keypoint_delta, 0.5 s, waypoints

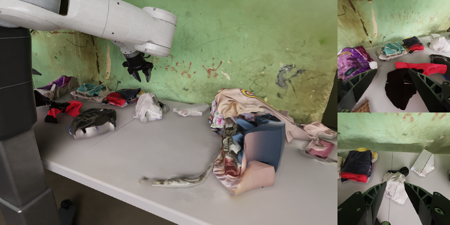R -120 264 1013, 22 86 45, 92 -2 -40, 43. L -663 244 1082, 59 58 56, 68 2 -73, 80. Camera 442, 0 39 92, 100 0 0

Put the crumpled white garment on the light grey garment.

R508563515500500502507498497
